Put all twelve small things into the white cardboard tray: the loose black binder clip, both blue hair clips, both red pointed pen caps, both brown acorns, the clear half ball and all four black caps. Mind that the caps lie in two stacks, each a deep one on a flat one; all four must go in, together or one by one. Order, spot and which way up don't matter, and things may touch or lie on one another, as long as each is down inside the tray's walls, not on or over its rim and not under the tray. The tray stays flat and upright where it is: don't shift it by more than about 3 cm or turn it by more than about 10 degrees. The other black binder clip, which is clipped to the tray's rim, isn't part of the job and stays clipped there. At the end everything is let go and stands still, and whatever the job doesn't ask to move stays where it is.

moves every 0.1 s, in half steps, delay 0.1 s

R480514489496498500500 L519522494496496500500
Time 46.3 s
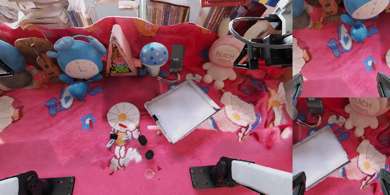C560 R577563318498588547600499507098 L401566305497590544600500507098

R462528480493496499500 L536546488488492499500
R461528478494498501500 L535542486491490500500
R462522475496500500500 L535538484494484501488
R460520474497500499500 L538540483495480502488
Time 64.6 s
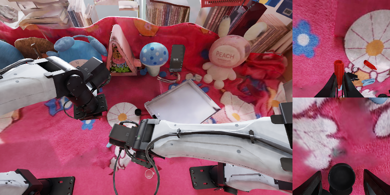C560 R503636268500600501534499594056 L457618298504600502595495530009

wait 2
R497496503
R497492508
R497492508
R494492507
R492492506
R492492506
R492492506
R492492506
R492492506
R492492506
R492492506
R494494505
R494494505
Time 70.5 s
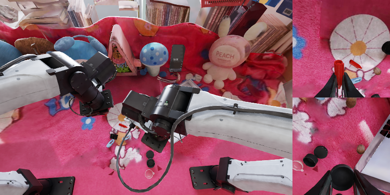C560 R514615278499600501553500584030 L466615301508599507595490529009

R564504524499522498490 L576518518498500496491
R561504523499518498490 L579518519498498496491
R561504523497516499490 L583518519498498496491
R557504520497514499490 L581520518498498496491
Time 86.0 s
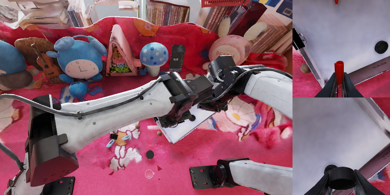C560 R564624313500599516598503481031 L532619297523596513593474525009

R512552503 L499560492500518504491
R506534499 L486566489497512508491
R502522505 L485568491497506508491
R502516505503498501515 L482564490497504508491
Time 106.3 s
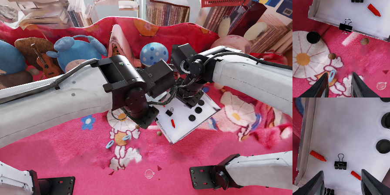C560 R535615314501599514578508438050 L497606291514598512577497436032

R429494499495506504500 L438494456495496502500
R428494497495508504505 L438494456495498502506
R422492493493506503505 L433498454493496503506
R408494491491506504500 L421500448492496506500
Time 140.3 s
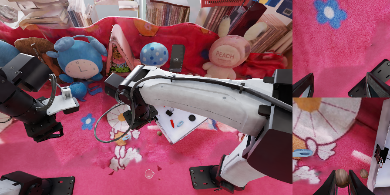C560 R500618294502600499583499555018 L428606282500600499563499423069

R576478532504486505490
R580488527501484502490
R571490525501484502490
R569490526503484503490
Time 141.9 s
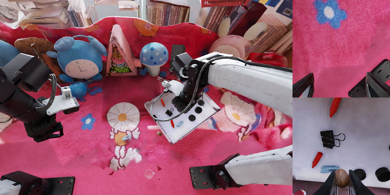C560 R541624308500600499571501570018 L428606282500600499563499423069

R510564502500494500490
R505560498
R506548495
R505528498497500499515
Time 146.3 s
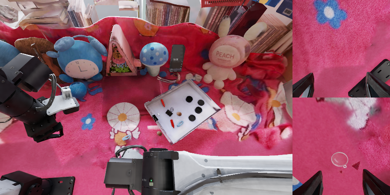C560 R507625250500600500543500590054 L428606282500600499563499423069

R498508496
R498508496
R498508496
R498506496
R498506496
R499506498
R499506498
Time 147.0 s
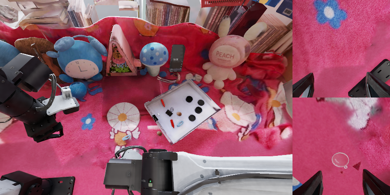C560 R507625249500600500543500590054 L428606282500600499563499423069

R499506498
R501504497
R501504497
R499504498
R500504500
R500504500
R500504500
R500504500
R500504500
R499504498
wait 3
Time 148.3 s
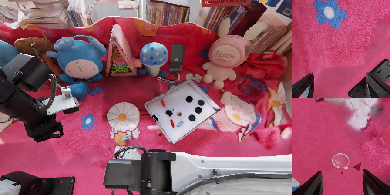C560 R507626249500600500544500590054 L428606282500600499563499423069

hold
R503516497
R502528495
R506528495
R505524496
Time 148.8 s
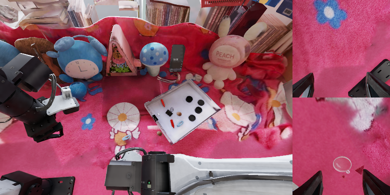C560 R507629249500600500544500590054 L428606282500600499563499423069

R501520497
R500520500
R502518499
R502516499
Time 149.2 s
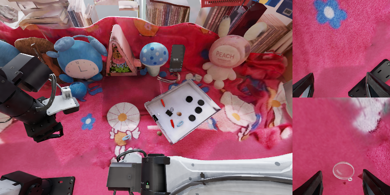C560 R507633248500600500544500590054 L428606282500600499563499423069

R502516499
R500518500
R501512502
R503506501
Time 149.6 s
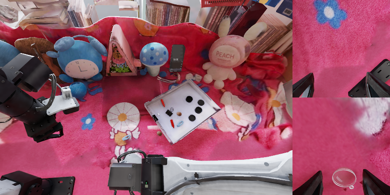C560 R507636248500600500544500590054 L428606282500600499563499423069

hold
hold
hold
R498498501500498500460
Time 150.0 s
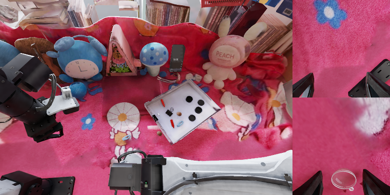C560 R507636248501600500544500590054 L428606282500600499563499423069

R500498500500498500460
R498498501500498500467
R498498501500498500475
R498498501500498500475
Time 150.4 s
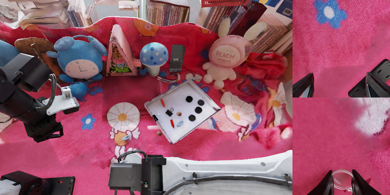C560 R507636248501600500544500590026 L428606282500600499563499423069

R498498501500498500475
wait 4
R498464501
R498428501
R491400513501496506490
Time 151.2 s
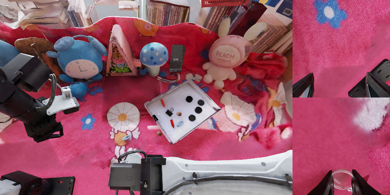C560 R510633248507600500543497590026 L428606282500600499563499423069

R481384522500492515490
R492404545499484518490
R503428565500480515490
R507454554500480511490
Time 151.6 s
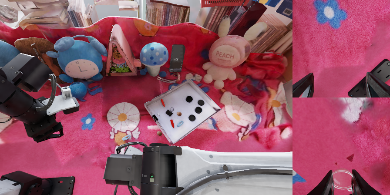C560 R510619254504600499540499592026 L428606282500600499563499423069

R509468558501476508490
R513476567501474508490
R513478562502476510490
R516478565502472510490
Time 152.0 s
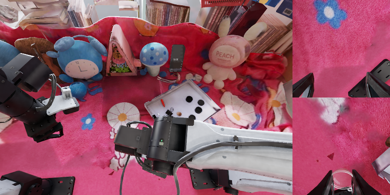C560 R513618264504600499532500595026 L428606282500600499563499423069

R523480571501470508490
R522484563501474506490
R523486564502472505490
R525486570503470507490
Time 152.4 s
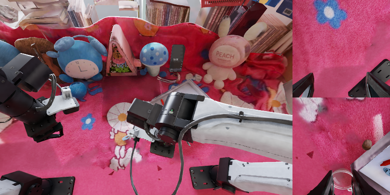C560 R517617274503600498522501598026 L428606282500600499563499423069

R520484563503474507490
R521484565504470505490
R520484572504468505490
R517488567503474503490
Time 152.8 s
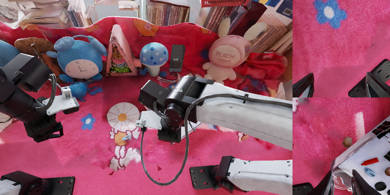C560 R522616285501600499512501599026 L428606282500600499563499423069

R521492570503472503490
R523490575503470503490
R522490567503474503490
R521490570503472503490
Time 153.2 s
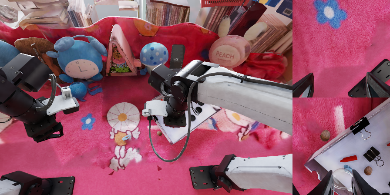C560 R527616296502600498501502600026 L428606282500600499563499423069

R523490575503472503490
R522490567503476501490
R522492569503474501490
R525492574503472503490
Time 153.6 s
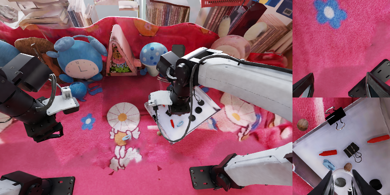C560 R530616306501600499491502600026 L428606282500600499563499423069

R523492566503476503490
R524494568503474501490
R526496576503472501490
R523498566503476501490
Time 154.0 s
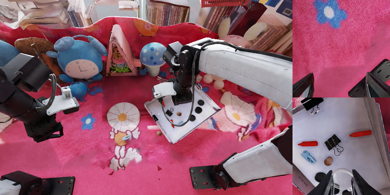C560 R534617318501600499480501598026 L428606282500600499563499423069

R523522555503478501490
R518542549503478501490
R516542541503482501490
R515556524500488500490
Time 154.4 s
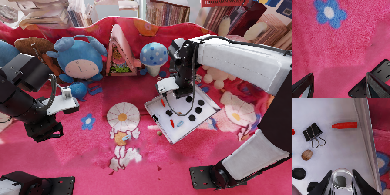C560 R537622326501600499470501596026 L428606282500600499563499423069

R510568513500492500490
R512564501495496498490
R514552492492498497490
R511538495
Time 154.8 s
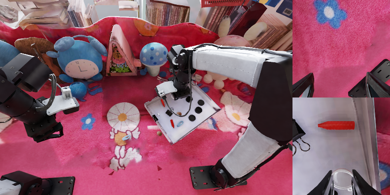C560 R538632328501600500467501594026 L428606282500600499563499423069

R510526498497500499515
R509520496497500499515
R509510496497502499512
R509506496
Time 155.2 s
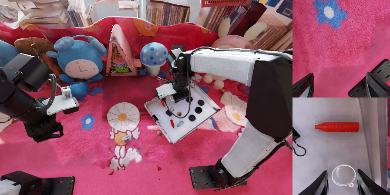C560 R538634328500600500466500594040 L428606282500600499563499423069

R509466496
R509426496499500498500
R495394485505496498500
R480374476516490497500
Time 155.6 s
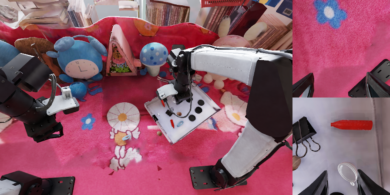C560 R539629324504600493466508594040 L428606282500600499563499423069

R470400454519488498500
R464434444519488498500
R475466439512494497500
R482486427506496493505
